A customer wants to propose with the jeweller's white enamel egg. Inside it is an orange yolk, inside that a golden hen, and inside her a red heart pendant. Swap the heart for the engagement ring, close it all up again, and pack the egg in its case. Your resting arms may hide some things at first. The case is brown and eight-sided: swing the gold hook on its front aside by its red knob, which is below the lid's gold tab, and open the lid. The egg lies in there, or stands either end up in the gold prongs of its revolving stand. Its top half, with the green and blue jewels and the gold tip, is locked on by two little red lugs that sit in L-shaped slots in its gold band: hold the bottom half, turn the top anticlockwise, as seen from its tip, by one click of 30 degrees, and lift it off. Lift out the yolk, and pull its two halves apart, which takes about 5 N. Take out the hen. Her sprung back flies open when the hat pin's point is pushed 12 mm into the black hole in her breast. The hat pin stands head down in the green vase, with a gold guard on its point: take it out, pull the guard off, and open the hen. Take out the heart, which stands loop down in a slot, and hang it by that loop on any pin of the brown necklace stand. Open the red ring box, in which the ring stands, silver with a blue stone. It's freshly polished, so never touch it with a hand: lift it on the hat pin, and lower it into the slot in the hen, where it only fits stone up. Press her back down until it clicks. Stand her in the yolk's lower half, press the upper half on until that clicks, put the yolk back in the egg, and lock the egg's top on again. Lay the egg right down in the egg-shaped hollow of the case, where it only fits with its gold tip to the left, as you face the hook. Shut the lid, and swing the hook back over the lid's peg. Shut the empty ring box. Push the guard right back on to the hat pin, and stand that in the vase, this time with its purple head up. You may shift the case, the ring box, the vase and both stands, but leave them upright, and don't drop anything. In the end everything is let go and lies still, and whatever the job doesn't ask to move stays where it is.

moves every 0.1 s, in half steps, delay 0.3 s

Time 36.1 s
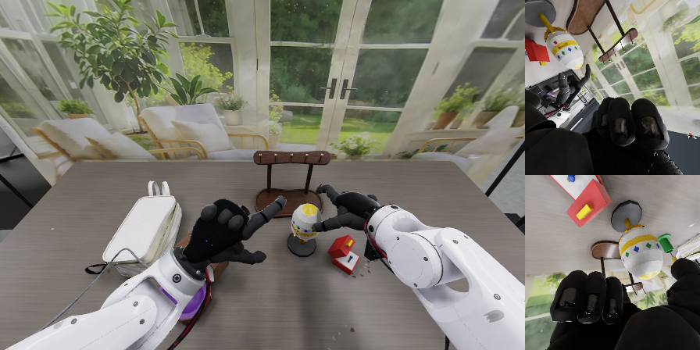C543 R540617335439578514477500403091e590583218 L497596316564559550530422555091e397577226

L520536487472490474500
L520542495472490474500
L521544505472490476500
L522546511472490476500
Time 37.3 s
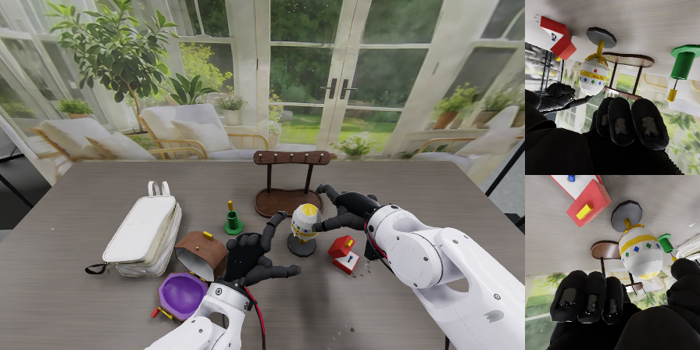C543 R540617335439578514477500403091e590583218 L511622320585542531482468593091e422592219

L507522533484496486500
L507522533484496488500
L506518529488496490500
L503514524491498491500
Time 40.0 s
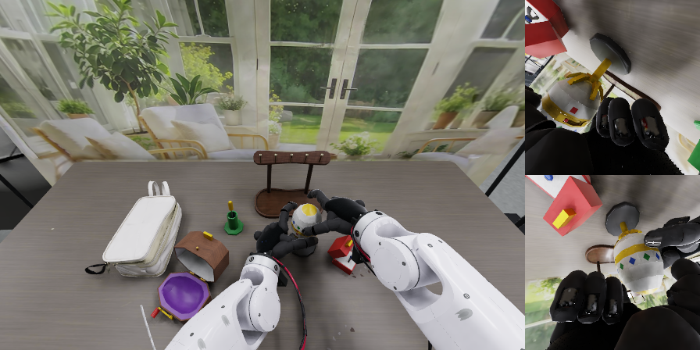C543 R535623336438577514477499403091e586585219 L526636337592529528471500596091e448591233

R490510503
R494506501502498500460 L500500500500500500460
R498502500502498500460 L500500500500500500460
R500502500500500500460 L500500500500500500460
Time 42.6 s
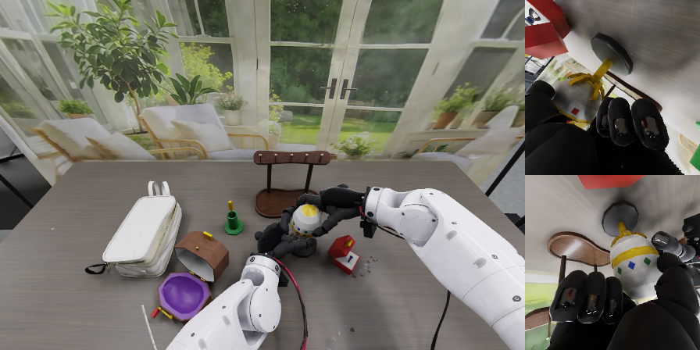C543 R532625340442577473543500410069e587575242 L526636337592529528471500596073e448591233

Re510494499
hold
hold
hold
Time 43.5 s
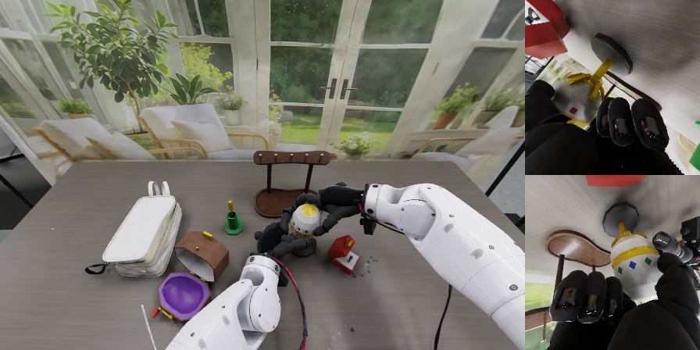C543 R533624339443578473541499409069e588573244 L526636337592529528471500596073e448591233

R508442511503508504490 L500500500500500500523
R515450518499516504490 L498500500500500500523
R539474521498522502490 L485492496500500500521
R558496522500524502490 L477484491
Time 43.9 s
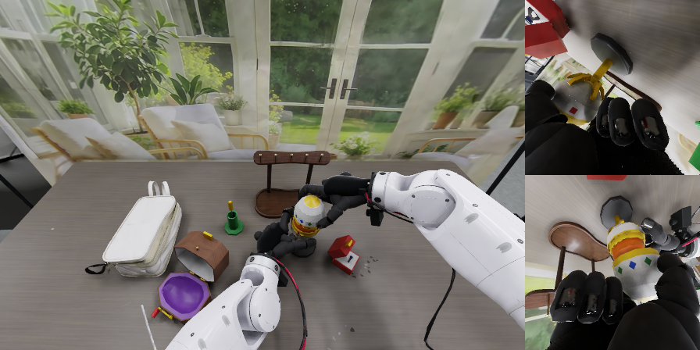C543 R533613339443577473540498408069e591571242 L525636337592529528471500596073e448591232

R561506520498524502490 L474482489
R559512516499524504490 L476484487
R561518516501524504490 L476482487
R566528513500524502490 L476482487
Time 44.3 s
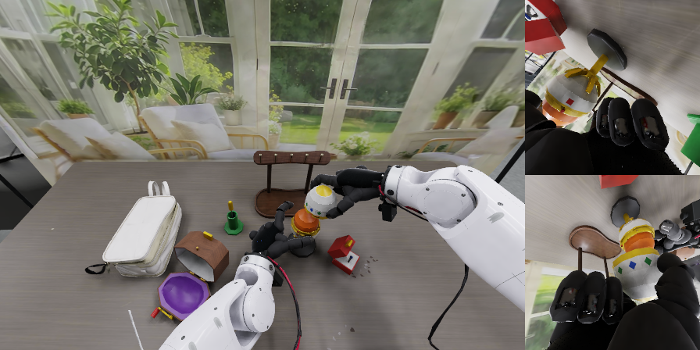C543 R543611343439577481525496403069e594571239 L521634337591529528470500596091e444592230

R542514510500516502490 L487488492
R538520511502516502490 L486488490
R545530516502522502490 L480486489
R556544512500526502490 L472482488
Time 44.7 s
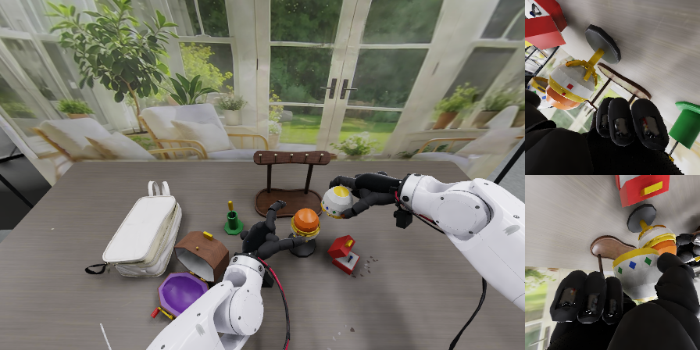C543 R555617345436576490511495401069e596572236 L516631335591529529470500595091e438593227

R531524508502516502490 L485488492
R522530511502516502490 L498478486500502502500
R527542518502522502490 L505468481499502504500
R532558516500526502490 L507458477499504506500
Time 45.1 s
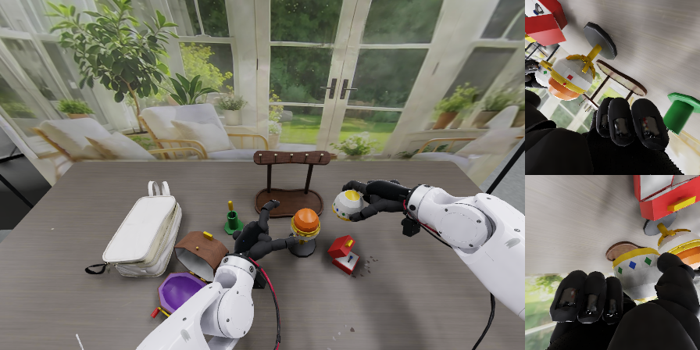C543 R564624347436577499497496400069e595573234 L511629334591529529470500595091e434593224

R524560515502526502490 L512464474501506504500
R514554514502524502490 L512470474502506500500
R508546513502520502490 L513480476
R506534511502516502490 L511484480500504500500
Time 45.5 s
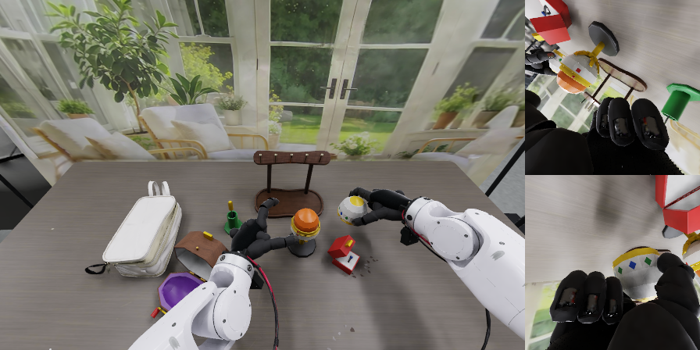C543 R570634350438577511480497402069e592576234 L511623331590533527471499596091e431593222

R501528508502510502490 L510490488
R497522506502506502490 L507496493
R497516505 L507498495
R497508508502504502490 L507498495
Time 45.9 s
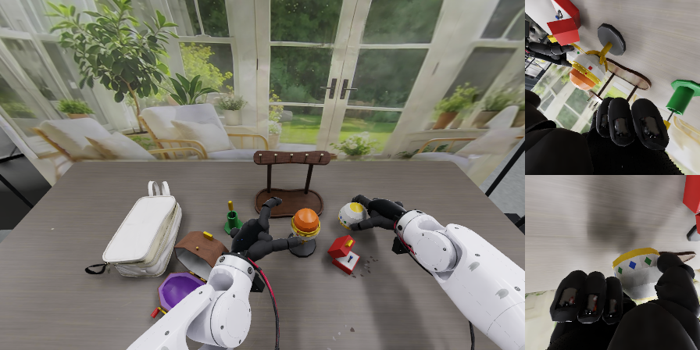C543 R572643352439577518470498405069e588578234 L512620328591533526473499596091e429593220

R497506508 L507498495
R495506509502504502490 L507498495
R497506508 L505498495
R497506508 L504498497
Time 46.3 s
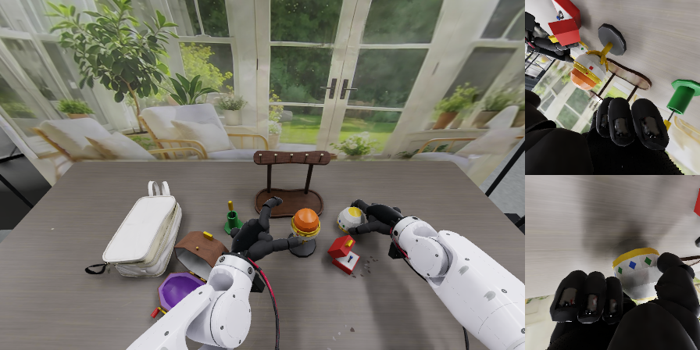C543 R572647351440578519467497405069e586579235 L512620328591533526473499596091e429593220

R497500506
R495494507
R495490507
R495490507
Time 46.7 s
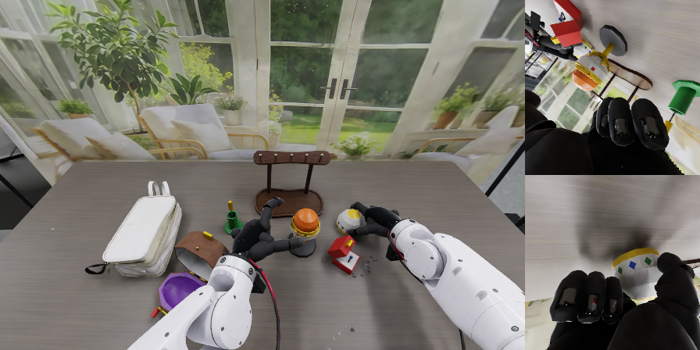C543 R572650351440578519466497406069e585580236 L513620327591533525473499596091e429593220

R495490507
R497492506
R499494504
R500496502
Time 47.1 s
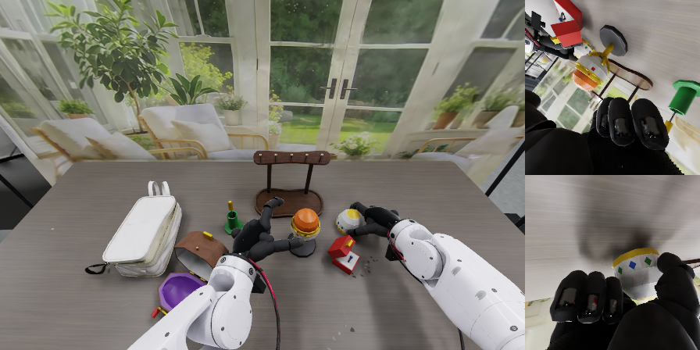C543 R572649352440577520466498406069e585580236 L513620327591533525474499596091e429593220

hold
hold
hold
hold
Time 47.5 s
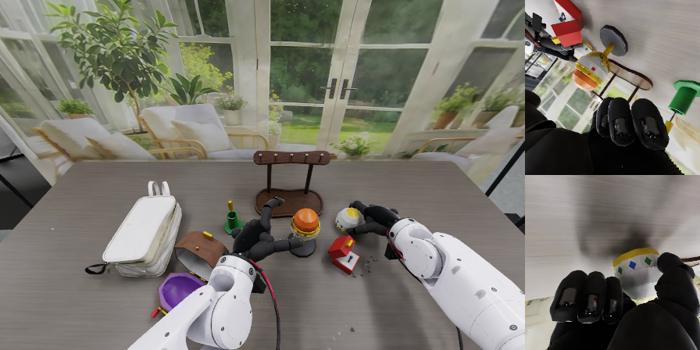C543 R571649352439577520466498406069e585580237 L513620327591533525474499596091e429593220

R500506500
R500514500
R500512498
R496512499
R496512501
R496512499
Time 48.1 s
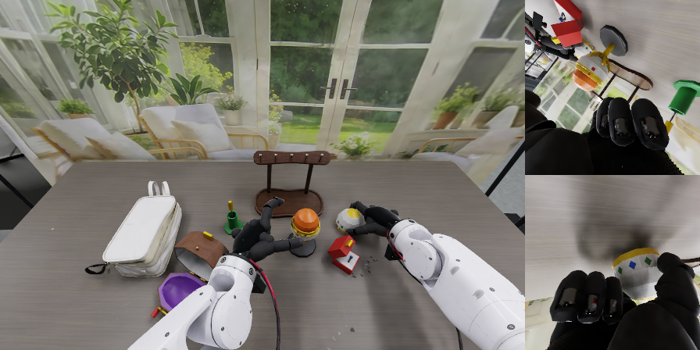C543 R572650352440577521466498406069e584580237 L513620327591533525474499596091e429593220

R498504500500500500527
R498504498500500500527
R498504498500500500522
R497506496
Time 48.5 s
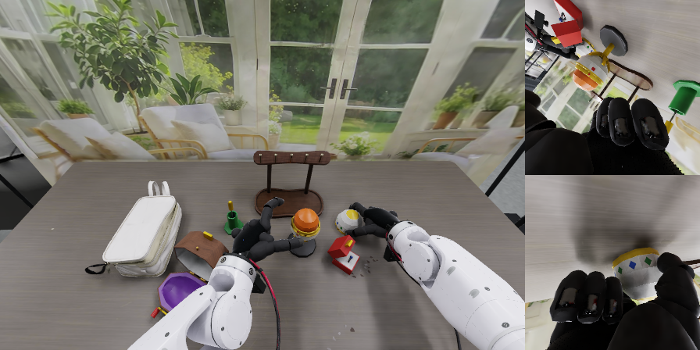C543 R572651353439577521466499406069e583580238 L513620327591533525474499596091e429593220

R497506496
R498504498
hold
hold
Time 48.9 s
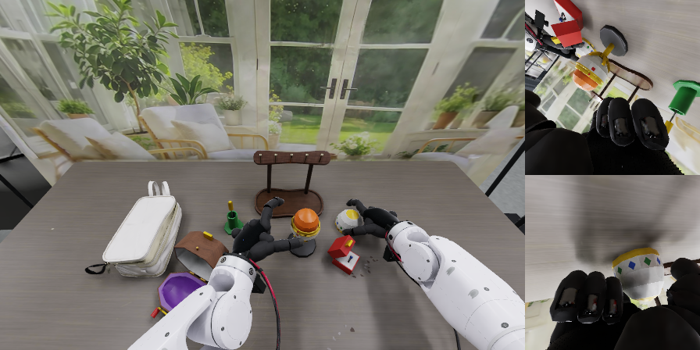C543 R571651352439577521466499406091e583580238 L513620327591533525474499596091e429593220

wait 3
R506476499
R510452497
R514436498
R514438496
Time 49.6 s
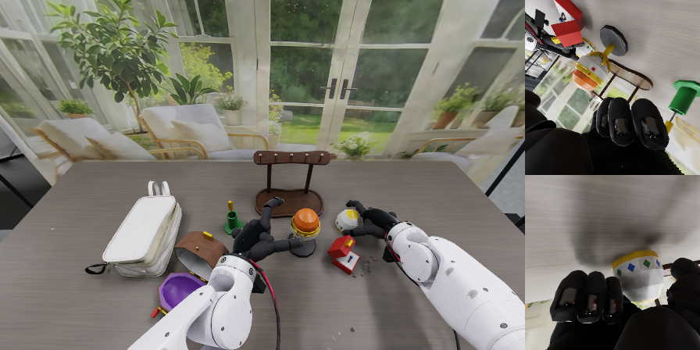C543 R571651352439577520466498406091e584580237 L513620327591533525474499596091e429593220

R497440492502494498500
R482442488501488494500
R455440480501486494486
R436436473501486494486
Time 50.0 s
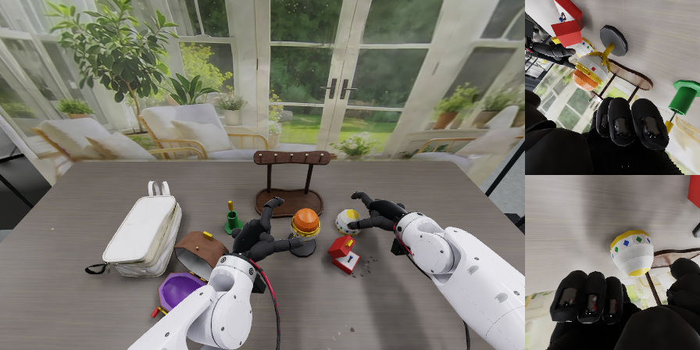C543 R572639351440577520467499406091e590579232 L513620327591533525474499596091e429593220

R421438467499486496494
R417440467499486496500
R421454471502488498500
R432466473502488498500
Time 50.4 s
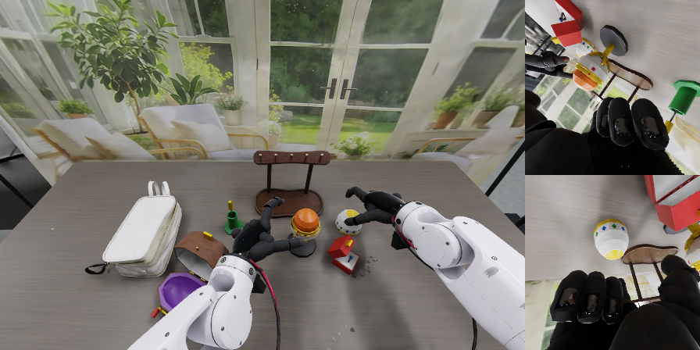C543 R561627347441580514475499403078e594578227 L513620327591533525474499596091e429593220

R444478476500490498500
R466484485
R470490488500496500500
R470494486498496498500
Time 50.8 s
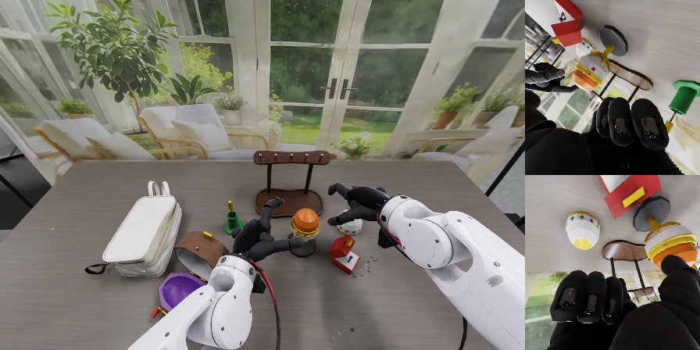C543 R548620342442581510483500402078e595578225 L513620327591533525474499596091e429593220

R468494486500494500500
R472494490
R479496491500496500500
R481496493
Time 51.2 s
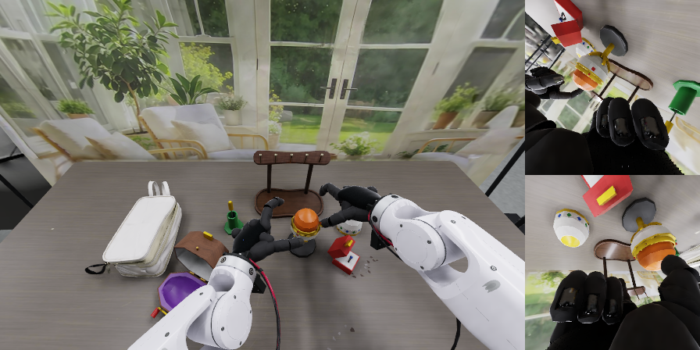C543 R542618340442581509485500401078e594578225 L513620327591533525474499596091e429593220

R485496494
R483494494500498500500
R483496494
R487496494500496500500
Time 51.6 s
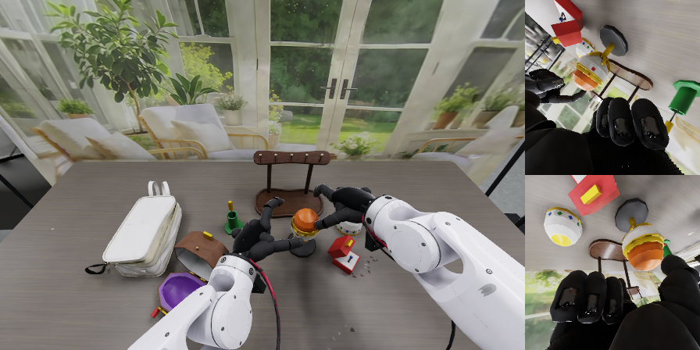C543 R539617338442581508487500401078e594578225 L513620327591533525474499596091e429593220

R494498497
hold
hold
hold
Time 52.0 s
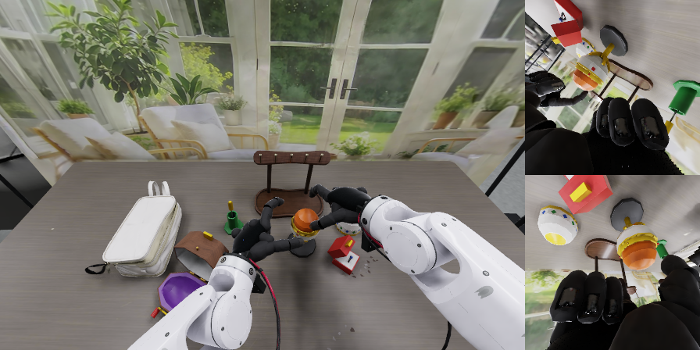C543 R536617337442581507488500401078e593579225 L513620327591533525474499596091e429593220

R492510501500502500500
R486518500
R480522501
R486520500500502500500
R490516501
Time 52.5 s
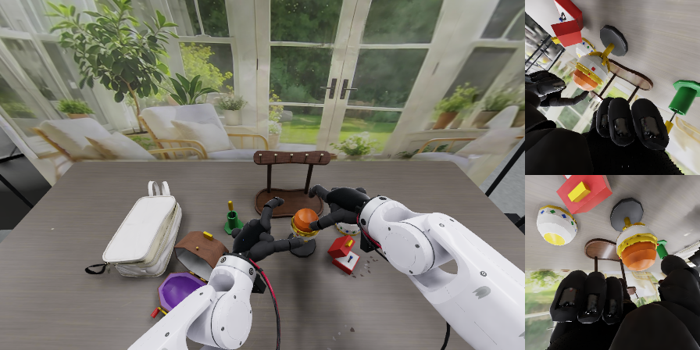C543 R535618338442581507488500401078e593579225 L513620327591533525474499596091e429593220

R490512501
R490514499
R490512501
R490512501
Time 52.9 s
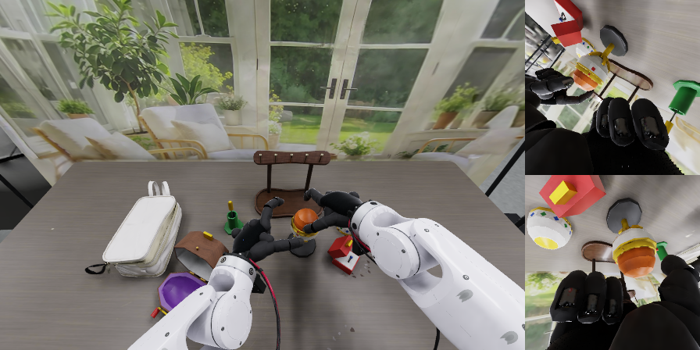C543 R533622338442581508487500401078e590581225 L513620327591533525474499596091e429593220

R494506501500500500460
R498502500500500500460
R500500502500502500460
R500500502500502500460
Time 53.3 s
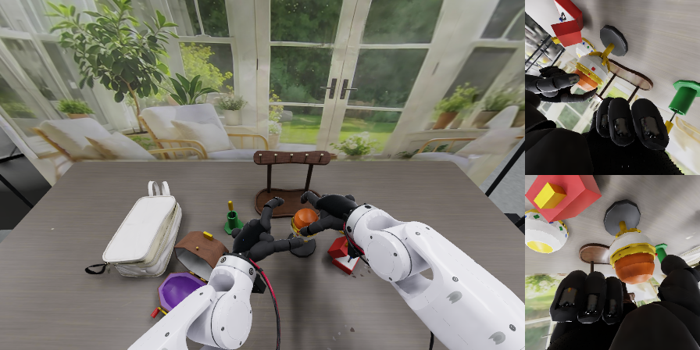C543 R531624338442581508487500401056e589581226 L513620327591533525474499596091e429593220

R500500500500500500460
hold
hold
hold
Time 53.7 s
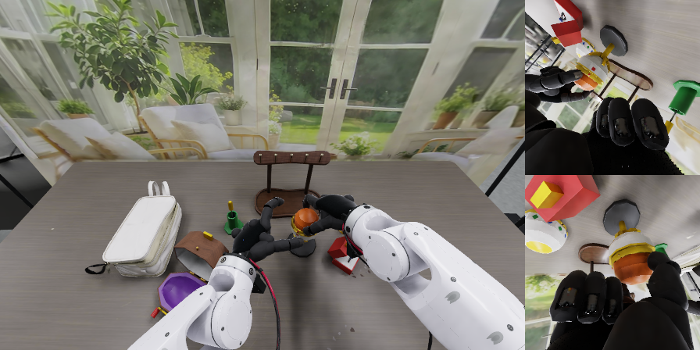C543 R531624338442581508487500401056e589581226 L513620327591533525474499596091e429593220

hold
R502482500
R502466500
R501452504
R501448506
R502452498502510500490
R503458492502516500490
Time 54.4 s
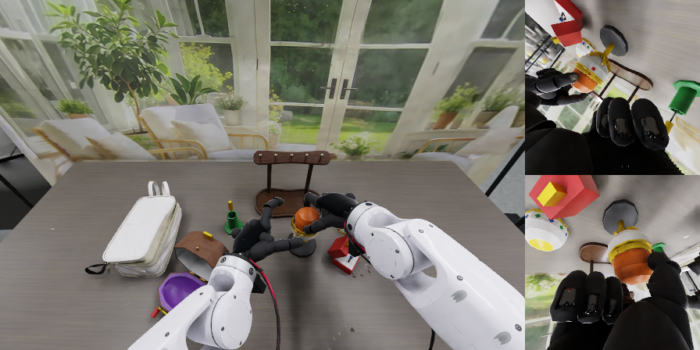C543 R531619337442581507487499401056e590581226 L513620327591533525474499596091e429593220

R496474488502510500490
R500486486500510500490 L508498503498502502484
R502490484500512500490 L515496506499504504484
R500490484500510500490 L517494508499504504493
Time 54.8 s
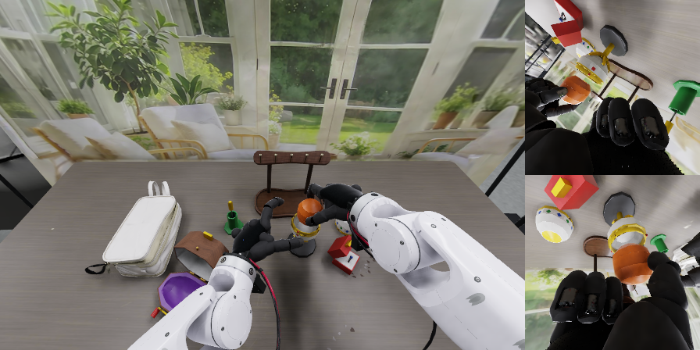C543 R532612336443582512480500402056e591580225 L513620327591533525474499596091e429593221

R500492486500508500490 L513498508
R502492486500508500490 L513498506499502504500
R502492486502508500490 L513500506
R502492486502508500490 L513498506499502504500
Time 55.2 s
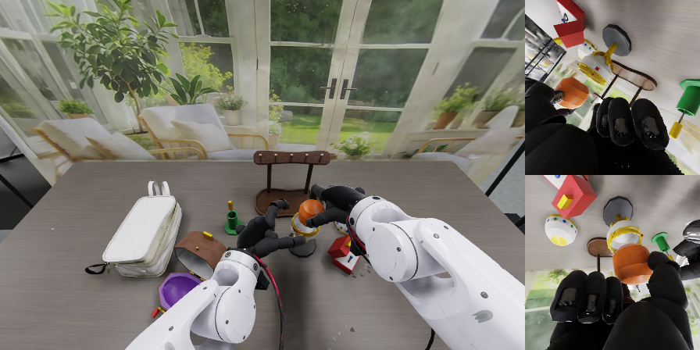C543 R532611334445582515472499404056e591581222 L516618328591535523476500597076e430593223

R501494490 L509500505
R499496496
hold
L498504498
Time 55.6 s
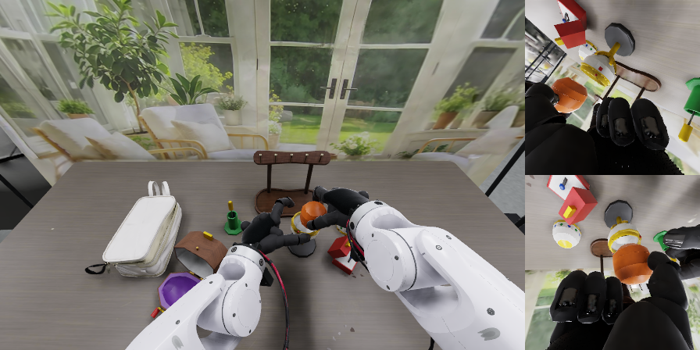C543 R532610331446582518468500405056e591581221 L518618329590537521477500597076e431593224

L498504500
L500504500
hold
hold
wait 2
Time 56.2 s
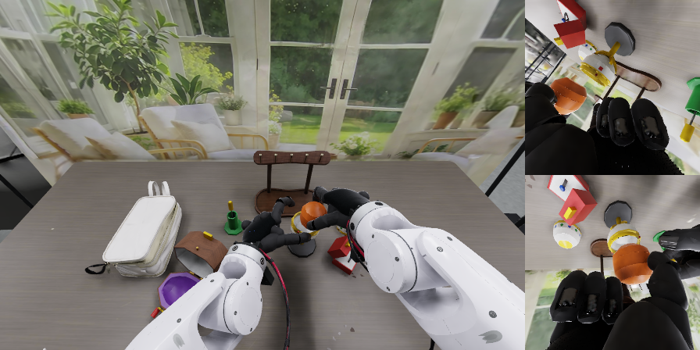C543 R533609331446582519468500405056e592581220 L518618329590537521477500597076e432593225

L514496502502500498493
L525494505502500498493
L529492506
L523494507
L517496506
L515494504
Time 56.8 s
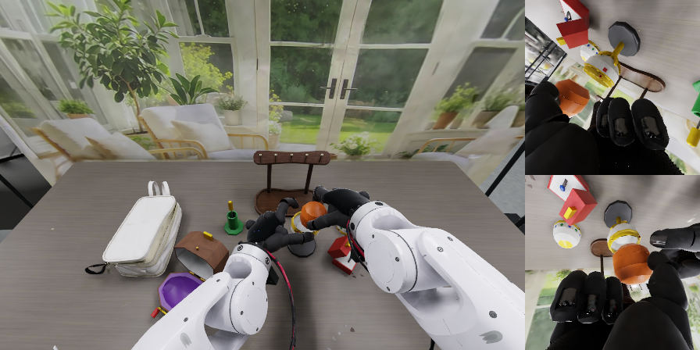C543 R533609331446582519468500405056e592581220 L522617330591537521477500597070e434593226

L515494504
L517492506
L517490506
R498502498 L513490504
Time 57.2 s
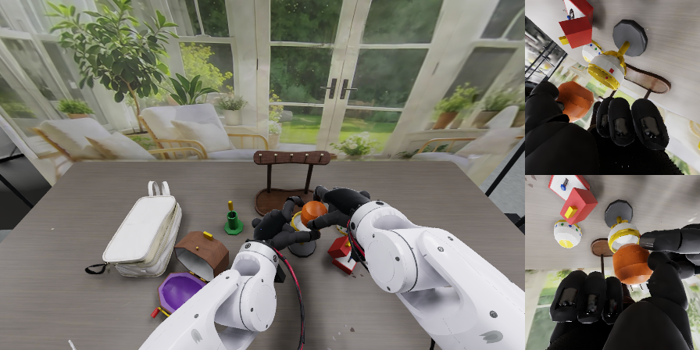C543 R533609331446582519467501406056e592581220 L525617331590537521477500597070e437593227

R495504497 L508488503504500497460
R495504497 L506488503504500497460
L502494502502502500460
L502494502502502500460
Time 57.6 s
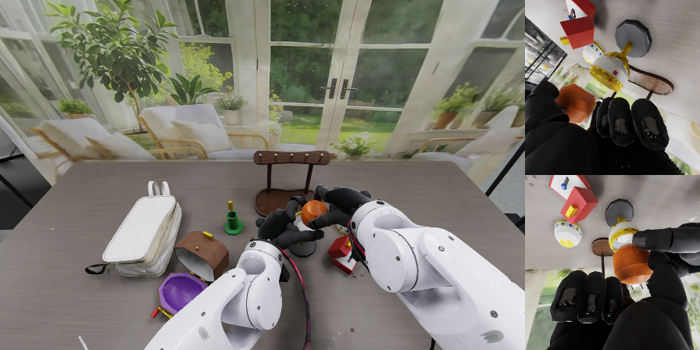C543 R533609331446582519467500406056e592581220 L527617331590537521477500597058e438593228

L502492502502500498460
L502494502
L502494502
L502494500
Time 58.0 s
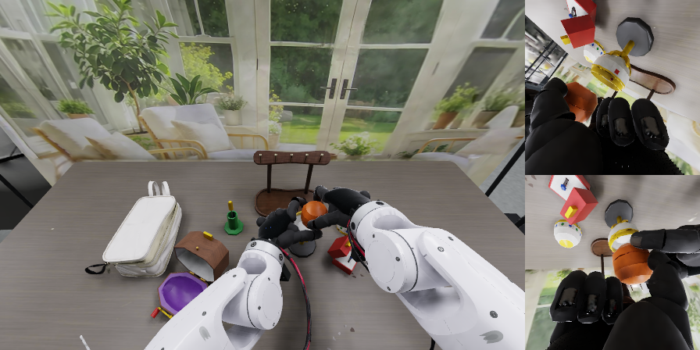C543 R533609331446582519467501406056e592581220 L527617331591537521477500597058e438593228

L502494500
L502494500
L502494500
L502496500
L502496500
L502496500
L502496500
L502496500
L502496500
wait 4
R500496498
R500488498
R500484498
R498482498
R496468499 L498506500
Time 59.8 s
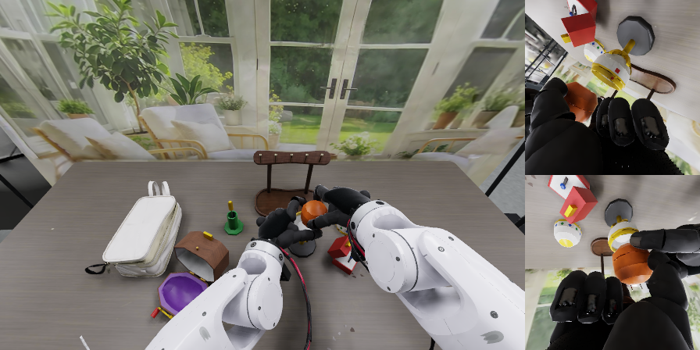C543 R533608331446582519467501406056e592581220 L527616331591536522477499597058e439593228

R496454501 L498508500
R494442501 L494514501
R490438501 L492522501495500505490
R505460509 L492522499495500505490
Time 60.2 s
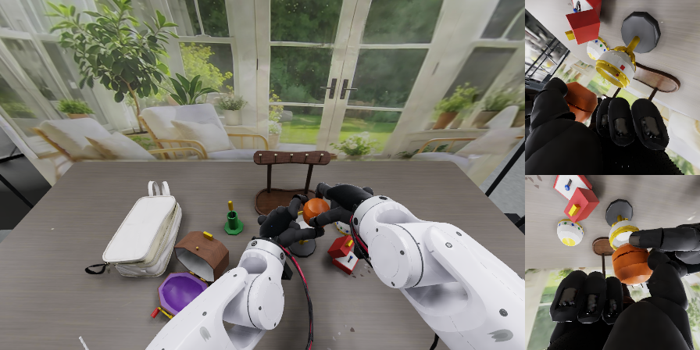C543 R534605331447583518466499406056e593580222 L528613331592534522478498597058e439593228

R510474511 L492518499
R511486509 L494514499
R511488509 L496510499
R511490509 L498506498
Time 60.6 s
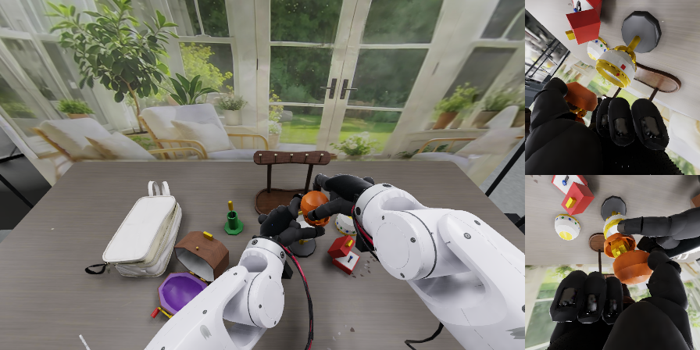C543 R531598330445582517469499405056e593579224 L528615332591535521478499597058e439593228

R511490509
R507492507
R505494505
R503496504
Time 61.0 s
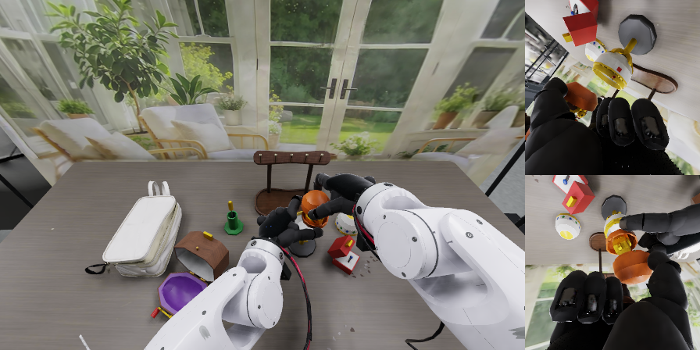C543 R532598330445582518468499405056e593579224 L527616331591536521478499597058e439593228

hold
hold
hold
hold
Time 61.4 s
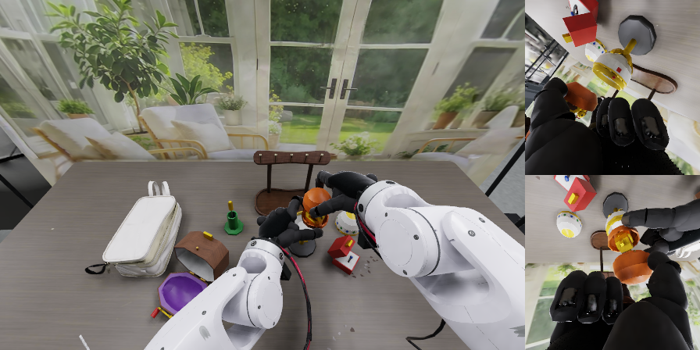C543 R532597331446582519468500405056e594579223 L527616331591536521478499597058e438593227

R530500500500500502490 L491512479499500508490
R560502498503500504490 L482526456496502515490
R558506498 L486522460495502511490
R552526497500500500490 L487500463497502510490
R552542497 L483482462498502512490
R562554495498500502490 L482476460496504515490
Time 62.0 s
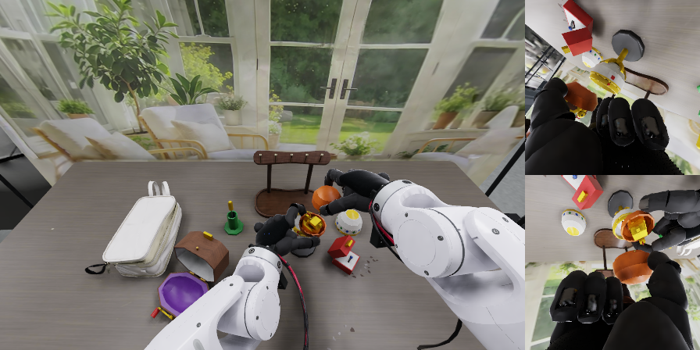C543 R540596331444581520467501405056e597577219 L525620326588543520478500598058e434593225

R558556496 L481486464496504515490
R556560498 L478492471498502514490
R552560497 L476500473496502515490
R552562497 L481518478497502510490
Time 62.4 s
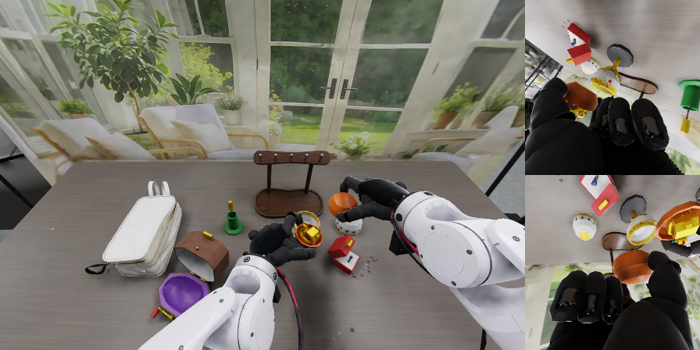C543 R550604331443579521469502405056e600576214 L521618318584552517480501598058e428593223

R552562497 L484538486499502508490
R550562497 L484552488497502508490
R548562497498500502490 L487556492497502508490
R550562497 L489556495499500506490
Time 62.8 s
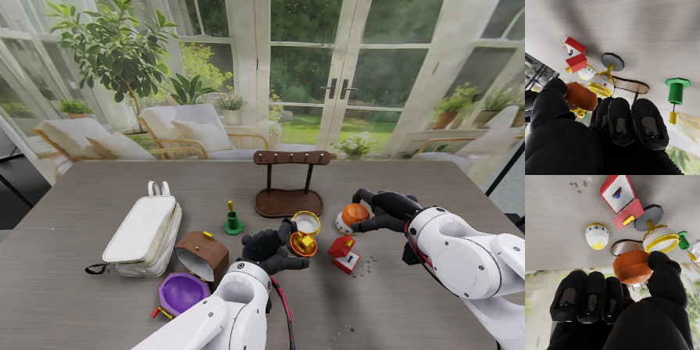C543 R561615332443579521469502405056e600576211 L517622314579559515480502598058e424592221

R550564495 L489556495499500504490
R546562496 L491556495499500504490
R546562496496500503490 L492556499499500506490
R544560498 L492554499
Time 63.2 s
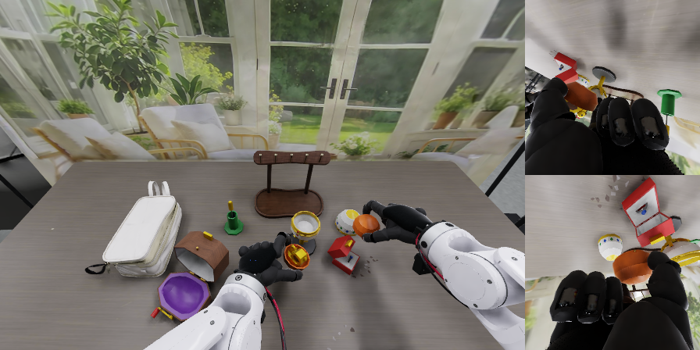C543 R571626332442579521469502405056e600576210 L514633313576563513481503598058e424592220

R526536498 L496530501
R520532495 L498530500498500502490
R520532495498498502490 L501530504
R525538494 L498532502
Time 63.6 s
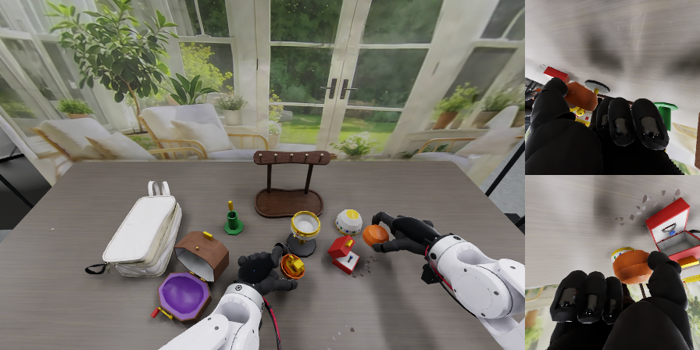C543 R579636331442579520468500405055e599576212 L512643312574566512481503598058e426593219

R518526497 L499522504
R506524497 L501510504
R498524498
R494522497498498502490 L501496504
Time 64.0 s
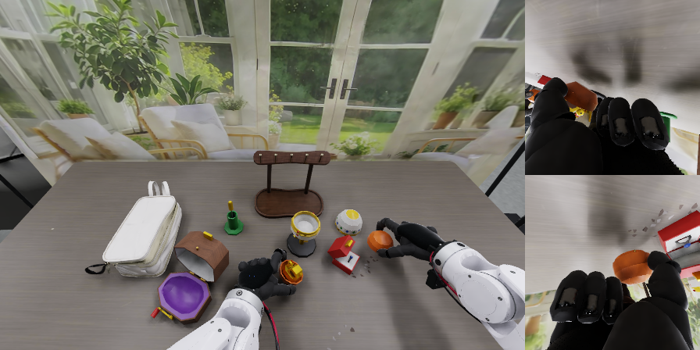C543 R584641331441579519469500405055e599577213 L512649312574566512481503598058e427593219

R496518499 L501496504
R496516499 L501496504
R496518499 L500498502
R494518497
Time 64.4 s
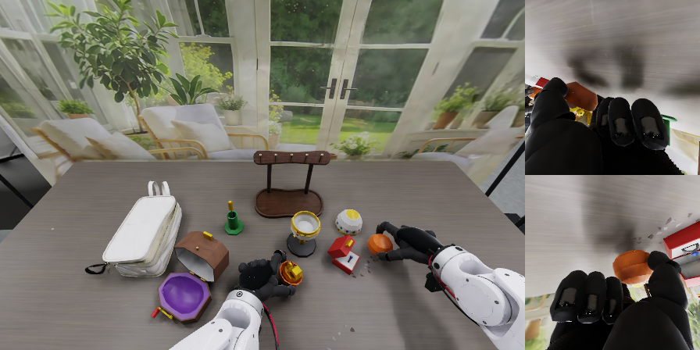C543 R584645331441578519469499405055e598578214 L512649312574566512481503598058e428593219

R495512497
R494504499
R496502501
R496502499
